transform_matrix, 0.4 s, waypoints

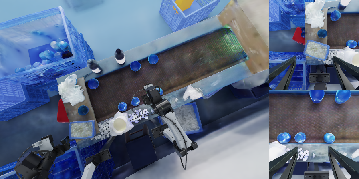R 327 -280 245, 39 0 -92, 2 -100 1, 77. L 272 351 337, 49 1 -87, -1 -100 -1, 95. Camera 293 -151 1026, 14 -6 -99, -38 -92 0
right matrix: 0.922 0.015 0.387 0.327 0.017 -1.000 -0.002 -0.280 0.387 0.009 -0.922 0.245; gripper: 0.077
left matrix: 0.873 -0.006 0.488 0.272 -0.012 -1.000 0.009 0.351 0.488 -0.013 -0.873 0.337; gripper: 0.095

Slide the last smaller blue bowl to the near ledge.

right matrix: 0.890 0.023 0.456 0.278 0.021 -1.000 0.008 -0.340 0.456 0.003 -0.890 0.324; gripper: 0.096
left matrix: 0.873 -0.006 0.487 0.272 -0.011 -1.000 0.009 0.351 0.487 -0.013 -0.873 0.337; gripper: 0.096
